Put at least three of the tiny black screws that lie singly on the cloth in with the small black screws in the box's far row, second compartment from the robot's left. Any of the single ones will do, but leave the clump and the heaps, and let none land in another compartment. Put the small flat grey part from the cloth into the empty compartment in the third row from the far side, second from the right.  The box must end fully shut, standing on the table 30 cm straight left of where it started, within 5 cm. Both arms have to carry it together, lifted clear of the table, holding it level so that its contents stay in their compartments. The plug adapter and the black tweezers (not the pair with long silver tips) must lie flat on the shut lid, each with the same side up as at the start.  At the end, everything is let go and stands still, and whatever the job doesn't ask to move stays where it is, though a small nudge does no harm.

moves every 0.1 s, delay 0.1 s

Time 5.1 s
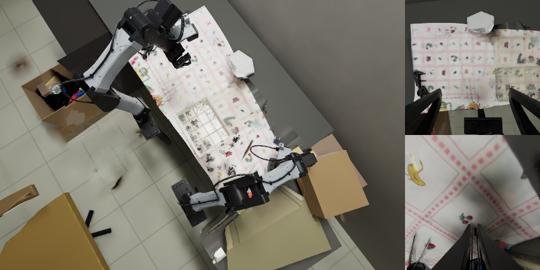C579 R582751259500600501597500475008 L480678366539589522549501413098

R499503494500502502495
R500502496
R499503496
R500502496
R500493496
R500484496500501501508
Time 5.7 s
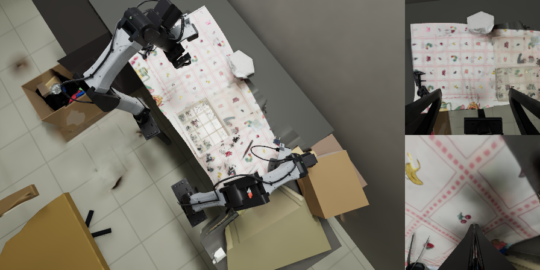C579 R582751258499600501597501474004 L480678366539589522549501413098

R502472497
R508459502501501497500
R513456504502500494500
R513458505503500493500
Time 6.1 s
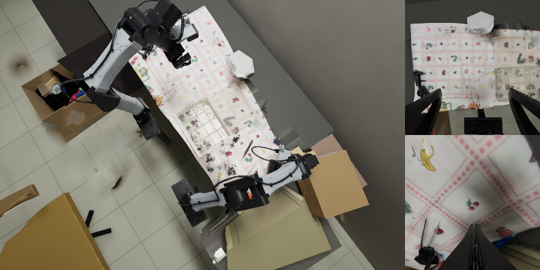C579 R580745256493600498596506473004 L480678366539589522549501413098

R511466504503500493500
R511470504503500493500
R510473504503500493500
R510474504503500493500
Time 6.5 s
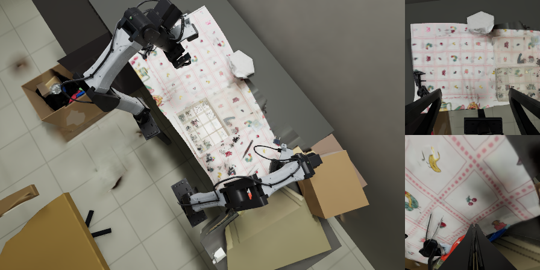C579 R580743256493600498596507473004 L480678366539589522549501413098

R510475504503500493500
R510475504503500493500
R510475504503500493500
R508478503503500494500
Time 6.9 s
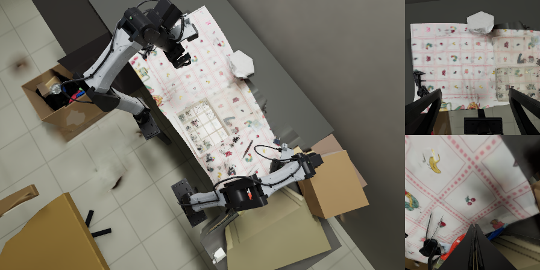C579 R581741257495600499596505473004 L480678366539589522549501413098

R505482502502500495500
R503490501
R501497500
hold
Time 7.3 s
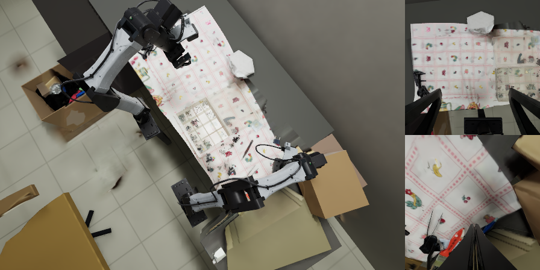C579 R583737257499600501596501473004 L480678366539589522549501413098

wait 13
R490492505500503501500
R482482510500505501500
R459483522500511500500
R441485535501516498500
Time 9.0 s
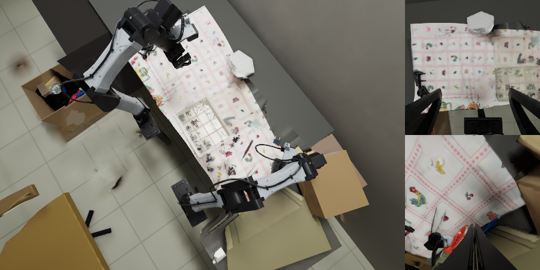C579 R576733259498600500595502468004 L480678366539589522549501413098

R425493544501519500500
R422499543500523501500
R423504539500526502500
R423504538500527502500
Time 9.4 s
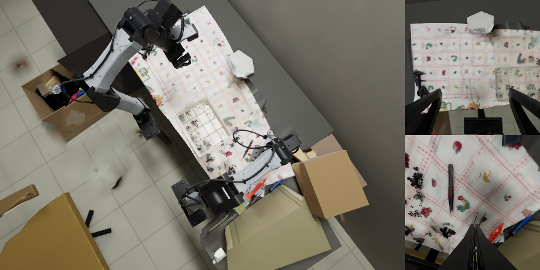C579 R551731274499600501589501454004 L480678366539589522549501413098

R424503537500528502500
R424503536500529502500
R424504536500530502500
R423504535500530502500
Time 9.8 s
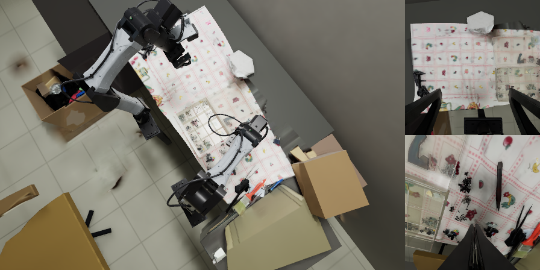C579 R527731288499600501578501437004 L480678366539589522549501413098

R423504534499530502500
R424504533499531502500
R436511527499528501500
R449519523499525501500
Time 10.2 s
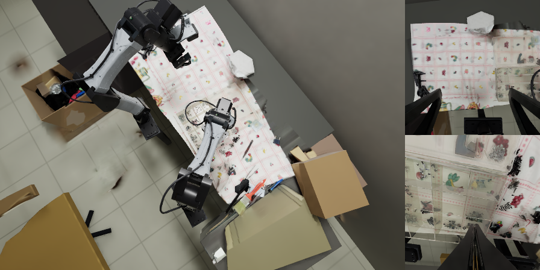C579 R505730298499600501565502424004 L480678366539589522549501413098

R471530514498519500500
R485539504496513501500
R493539494494508501500
R494535490494504501500
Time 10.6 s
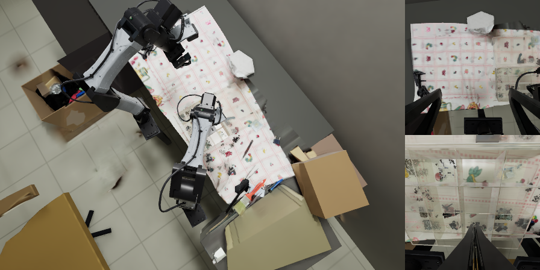C579 R499738304499600505553505415004 L480678366539589522549501413098

R494527491495502500500
R494523491495502500500
R494519492495501500500
R494518492494501500500
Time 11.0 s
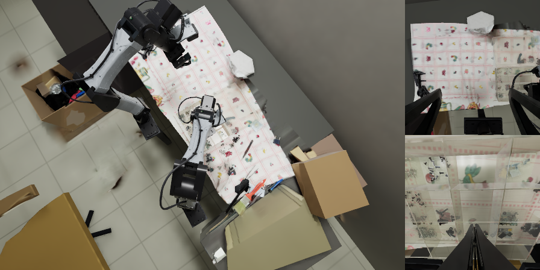C579 R499741304499600505551505414004 L480678366539589522549501413098

R494516492495500500500
R494515492495500500500
R494514492495500500500
R494514492495500500500
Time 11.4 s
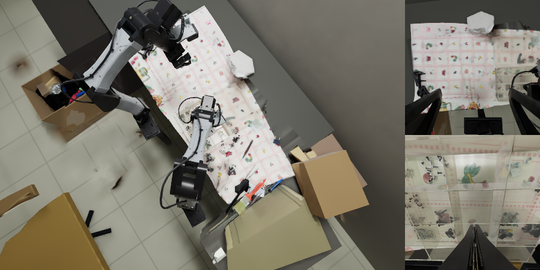C579 R499742303498600504551504414004 L480678366539589522549501413098

R496512493496500500500
R498507496
R500503498
hold
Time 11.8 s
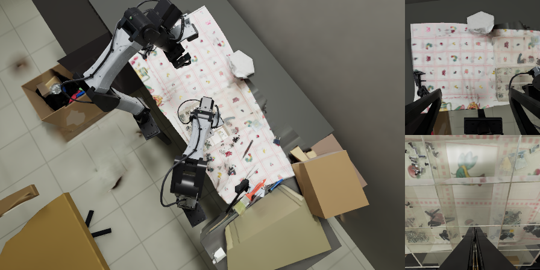C579 R497745302498600500551502414004 L480678366539589522549501413098

hold
hold
hold
R501499500500500499514
R501498500500500499511
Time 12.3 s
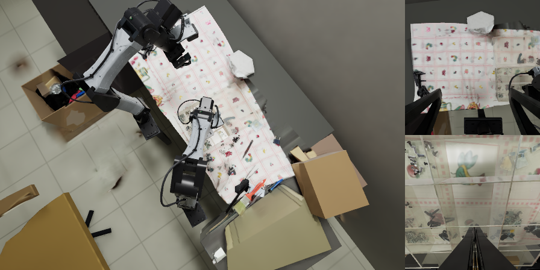C579 R497745301498600500551501414013 L480678366539589522549501413098

R501490500500500500506
R501482500
R501469503
R502456509504500499500
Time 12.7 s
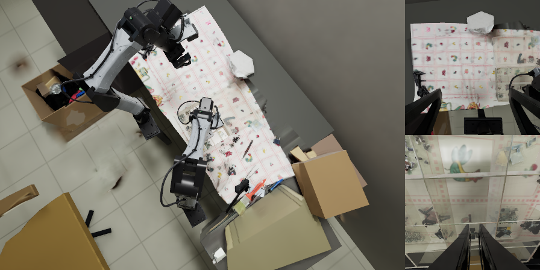C579 R497743299497600495551497414016 L480678366539589522549501413098

R508457510507494499500
R513462506508487498500
R527471495507470499500
R539477487507456499500
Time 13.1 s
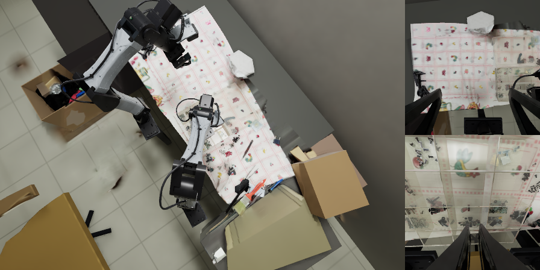C579 R498736298497600495560498420016 L480678366539589522549501413098

R548481480507446499500
R546485474505439498500
R544489471503435498500
R544490470503433498500
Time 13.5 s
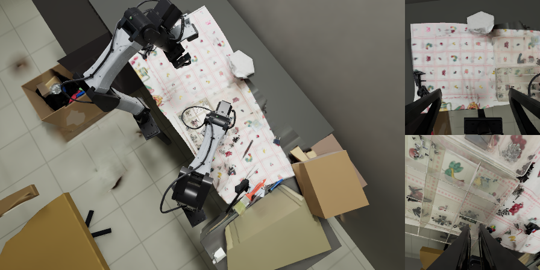C579 R516734290497600498594502465016 L480678366539589522549501413098

R544491470503432498500
R543492470503432498500
R536505476503439498500
R530518481503447499500
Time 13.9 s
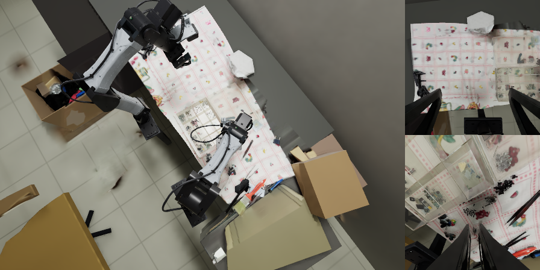C579 R528735282498600498599502517016 L480678366539589522549501413098

R516526487502463500500
R507532492501477501500
R501529494500488502500
R500523495499494502500
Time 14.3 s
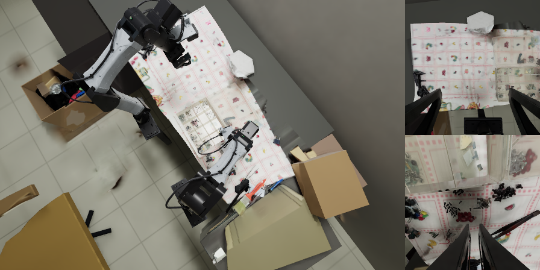C579 R532746279500600500589500545016 L480678366539589522549501413098

R501513496500497502500
R502507497
R502503497
R502501498
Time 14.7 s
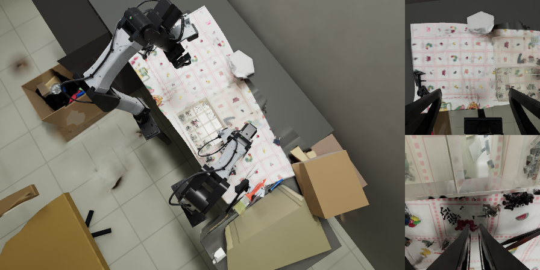C579 R532749279499600499588501547016 L480678366539589522549501413098

R502500498
R502500498
R502500498
R502499498
R502499498
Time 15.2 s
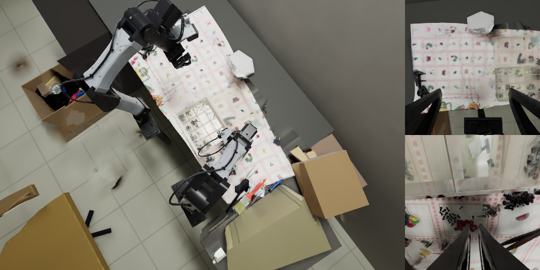C579 R532749278499600499588501547016 L480678366539589522549501413098

hold
hold
hold
hold
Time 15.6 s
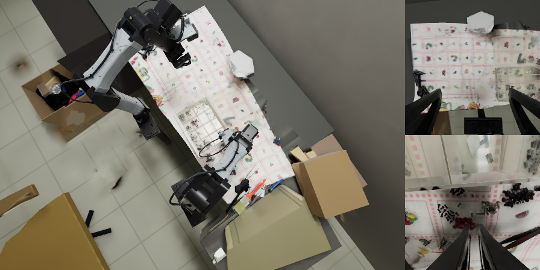C579 R533749278499600499588501547016 L480678366539589522549501413098

hold
hold
hold
hold
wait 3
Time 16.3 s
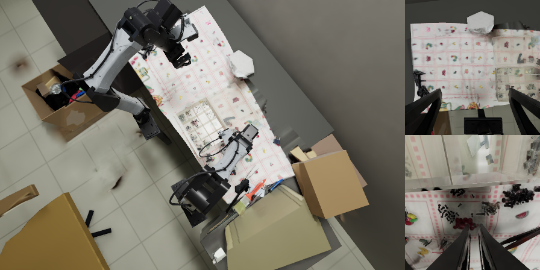C579 R532749278499600500588501547016 L480678366539589522549501413098

R500503501501500499495
R500507501501500499495
R499506499500500500495
R498504498499500501495
R499503499499500500495
